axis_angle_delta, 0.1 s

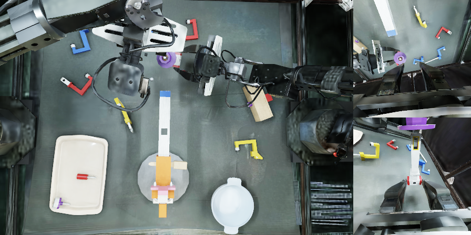R 198 -40 77, 29 85 -43, 94 -16 31, 40. L 175 35 230, 1 1 -100, 19 98 1, 44. Camera -3 -2 699, 7 -5 -100, 0 -100 5

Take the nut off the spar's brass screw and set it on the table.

right position: -1.1 2.9 -0.2; rotation: 0.76 0.64 0.07 8.0; gripper: 0.0
left position: -0.1 0.1 0.6; rotation: -0.76 0.54 -0.36 0.7; gripper: 4.4
